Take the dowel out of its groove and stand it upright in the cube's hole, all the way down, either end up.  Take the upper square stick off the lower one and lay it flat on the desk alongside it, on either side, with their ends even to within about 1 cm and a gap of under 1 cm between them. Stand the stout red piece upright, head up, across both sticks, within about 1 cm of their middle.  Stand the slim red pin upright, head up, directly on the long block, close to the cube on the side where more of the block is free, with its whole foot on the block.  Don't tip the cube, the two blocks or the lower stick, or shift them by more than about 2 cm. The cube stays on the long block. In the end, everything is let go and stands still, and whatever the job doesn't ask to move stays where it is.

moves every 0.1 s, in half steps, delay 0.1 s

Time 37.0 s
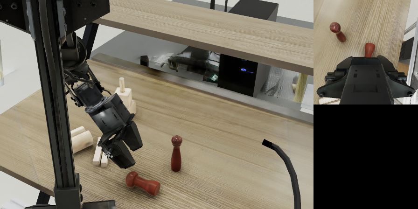C533 R491611375555580477530506595039

R513504493501520488500
R510502497503516490500
R506504499503516492500
R502508498503516492500
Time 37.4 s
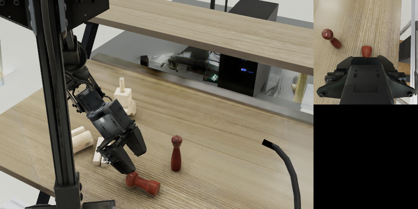C533 R492613374557578473540503592039

R502508500503514494500
R502502502502508496500
R502498504
R502496504
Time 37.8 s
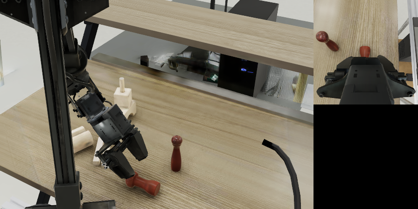C533 R492614373557576470544502590039

R502496504
R502496504
R502496504
R502498502
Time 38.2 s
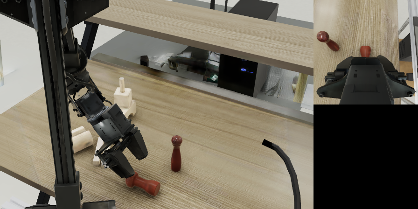C533 R492614374557576470545501589039

hold
hold
R500508500502502502500
R500516498
